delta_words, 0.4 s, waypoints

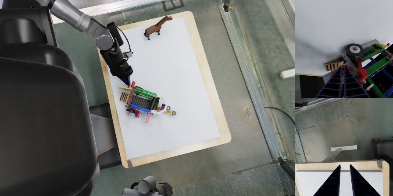R 48 842 -237, 22 96 -16, -97 21 -12, 23. L -96 938 232, 34 80 -49, 85 -49 -20, 7. Camera 995, 0 99 17, 100 0 0

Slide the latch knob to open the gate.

R near 1 tipaway 0 close 1 L right 6 down 1 away 6 tipnear 3 cw 9 tipright 8 close 2
